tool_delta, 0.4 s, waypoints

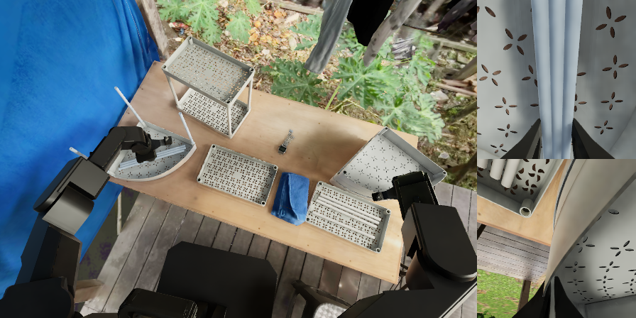R 546 891 189, 34 94 6, -15 -1 99, 3. L -355 990 364, -1 100 -2, 30 -2 -95, 26. Camera 1026, -1 94 34, 100 1 0

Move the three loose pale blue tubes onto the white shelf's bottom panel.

R507497497501503502498 L496506449501502497494
